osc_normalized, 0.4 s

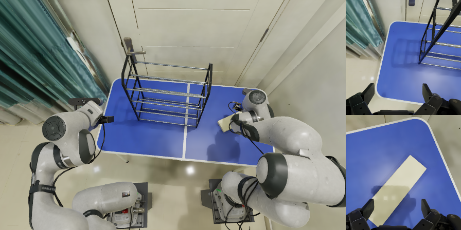R 445 -436 169, 22 -25 -94, -47 -87 12, 89. L 351 356 380, 47 -1 -88, -2 -100 -1, 89. Camera 8 33 1164, 40 -2 -91, -5 -100 1

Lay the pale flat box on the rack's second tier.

[0.009, 0.159, -0.261, -0.040, -0.008, -0.123, -0.99, 0.000, 0.000, 0.000, 0.000, 0.000, 0.000, -1.00]
